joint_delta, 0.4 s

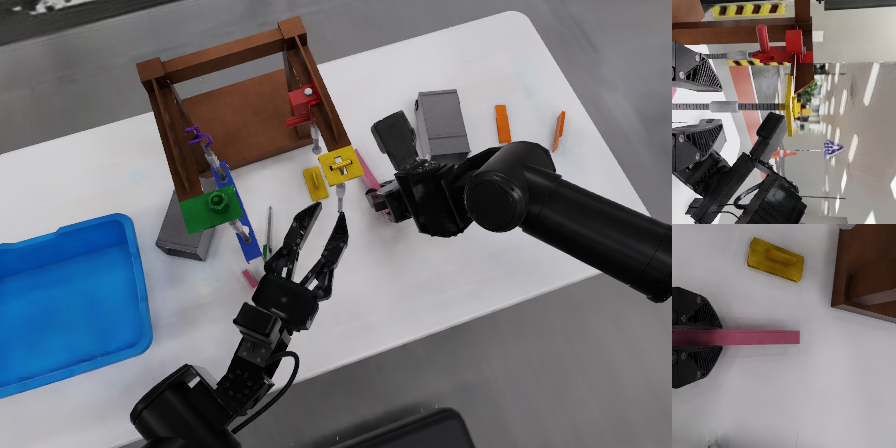R joints -41 -34 58 -79 -79 42 -34, 540 -172 23, 49 9 -87, 18 -98 0, 14. L joints -30 36 -80 -88 35 -28 19, 462 -51 190, 73 -68 0, -68 -73 0, 29. Camera 227 17 817, 33 -11 -94, -32 -95 0

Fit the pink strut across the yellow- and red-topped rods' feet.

R517452460426443501495486 L500500500500500500500499
